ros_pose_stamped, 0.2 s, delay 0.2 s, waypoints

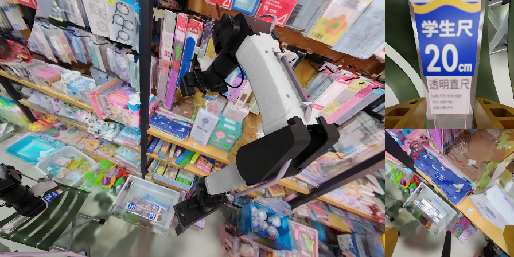R 279 -273 307, 47 1 -88, -1 -100 -1, 94. L 325 352 -233, 0 0 -100, -84 -55 0, 41. Camera -73 3 563, 54 -47 -69, -45 -86 23
right_pose: {position: {x: 0.2791, y: -0.2731, z: 0.3072}, orientation: {x: -0.970, y: 0.006, z: -0.243, w: 0.006}}
right_gripper: {position: 0.0940}
left_pose: {position: {x: 0.3250, y: 0.3525, z: -0.2331}, orientation: {x: 0.879, y: -0.476, z: 0.001, w: 0.000}}
left_gripper: {position: 0.0413}

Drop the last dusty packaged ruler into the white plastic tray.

right_pose: {position: {x: 0.2614, y: -0.2638, z: 0.2572}, orientation: {x: -0.975, y: 0.039, z: -0.217, w: -0.001}}
left_pose: {position: {x: 0.3157, y: 0.3348, z: -0.1731}, orientation: {x: 0.848, y: -0.529, z: -0.009, w: 0.010}}
left_gripper: {position: 0.0359}
